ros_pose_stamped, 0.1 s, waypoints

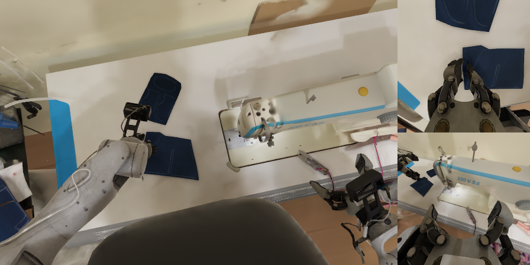R 247 -344 211, 91 27 -30, 29 -96 3, 121. L 436 95 17, 32 -11 -94, -35 -94 -1, 8. Camera 181 -13 1035, 25 -5 -97, -21 -98 0
right_pose: {position: {x: 0.2470, y: -0.3440, z: 0.2108}, orientation: {x: -0.797, y: -0.127, z: -0.586, w: 0.078}}
right_gripper: {position: 0.1206}
left_pose: {position: {x: 0.4358, y: 0.0946, z: 0.0173}, orientation: {x: 0.969, y: -0.177, z: 0.171, w: 0.026}}
left_gripper: {position: 0.0077}

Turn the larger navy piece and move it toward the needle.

left_pose: {position: {x: 0.4349, y: 0.0923, z: 0.0172}, orientation: {x: 0.972, y: -0.158, z: 0.172, w: 0.028}}
left_gripper: {position: 0.0268}
